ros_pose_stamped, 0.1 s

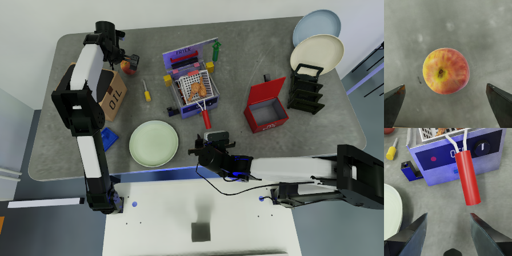R 221 -36 93, 79 26 -56, 16 -96 -23, 45. L 579 290 102, 47 -1 -88, -29 -95 -15, 87. Camera -38 14 801, 38 -1 -92, -5 -100 -2
right_pose: {position: {x: 0.2206, y: -0.0360, z: 0.0934}, orientation: {x: -0.882, y: -0.020, z: -0.450, w: 0.139}}
right_gripper: {position: 0.0452}
left_pose: {position: {x: 0.5786, y: 0.2898, z: 0.1021}, orientation: {x: -0.957, y: 0.161, z: -0.240, w: 0.036}}
left_gripper: {position: 0.0870}

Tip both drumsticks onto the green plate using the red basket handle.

right_pose: {position: {x: 0.2411, y: -0.0564, z: 0.0982}, orientation: {x: -0.811, y: -0.089, z: -0.569, w: 0.104}}
right_gripper: {position: 0.0478}
left_pose: {position: {x: 0.5786, y: 0.2898, z: 0.1022}, orientation: {x: -0.956, y: 0.161, z: -0.241, w: 0.036}}
left_gripper: {position: 0.0878}
